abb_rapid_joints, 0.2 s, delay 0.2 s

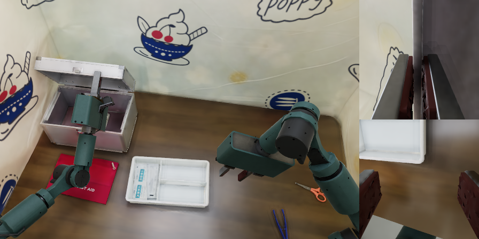R joints 149 -93 53 87 54 -114 -115, 426 -163 184, 2 35 -94, -6 -94 -35, 43. L joints 48 94 -43 -39 122 49 -57, 671 202 260, 88 -10 46, 45 -5 -89, 4. Camera 63 -44 924, 58 2 -82, 4 -100 0
T_ROB_R: MoveAbsJ [149.0,-92.8,52.7,86.5,53.7,-113.9,-115.2], vmax, fine, tool0;
T_ROB_R: g_MoveTo 42.5;
T_ROB_L: MoveAbsJ [48.0,93.9,-43.3,-39.0,121.9,49.0,-56.9], vmax, fine, tool0;
T_ROB_L: g_MoveTo 4.0;

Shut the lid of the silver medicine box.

T_ROB_R: g_MoveTo 42.3;
T_ROB_L: MoveAbsJ [47.8,94.0,-42.7,-38.0,122.7,50.4,-58.1], vmax, fine, tool0;
T_ROB_L: g_MoveTo 0.0;
